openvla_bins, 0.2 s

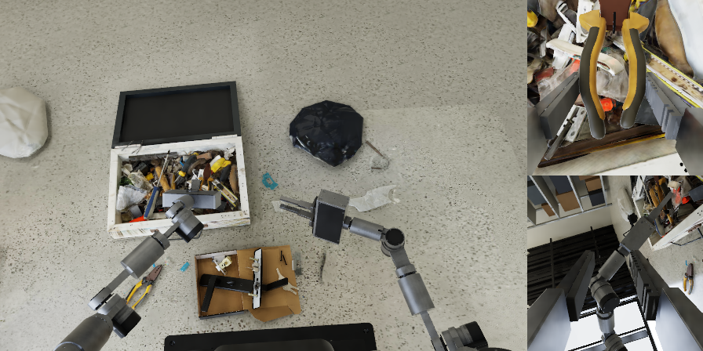R 59 78 1218, -92 -28 29, 2 69 72, 27. L -200 56 1451, 12 -12 99, 99 3 -12, 47. Camera 1428, -1 -46 -89

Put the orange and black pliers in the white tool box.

128 128 128 128 128 128 74 128 128 128 127 127 129 2
